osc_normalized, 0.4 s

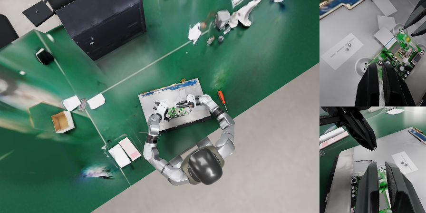R 313 -88 87, 39 91 -15, 87 -42 -27, 9. L 331 -22 84, 13 -65 -75, -87 -43 23, 4. Camera 269 75 1338, 8 -5 -100, -55 -84 0

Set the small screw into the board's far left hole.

[-0.044, -0.015, -0.090, -0.186, -0.180, -0.019, 0.79, -0.008, -0.024, -0.120, 0.315, -0.102, -0.105, 1.00]
